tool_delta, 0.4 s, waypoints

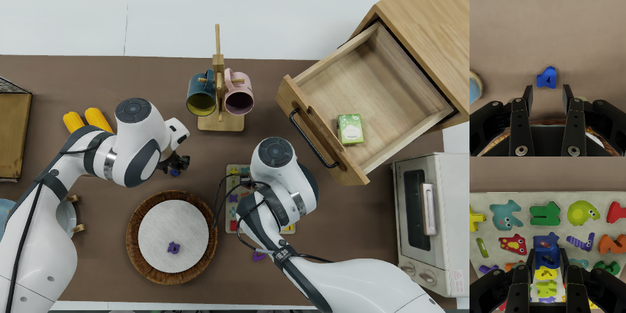R 83 832 26, 0 99 -17, 100 -1 -2, 33. L -202 817 78, 0 97 -26, 100 -1 -3, 40. Camera 859, 0 99 15, 100 0 0

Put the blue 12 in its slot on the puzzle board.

R503497498501500499468 L500499501501500500501
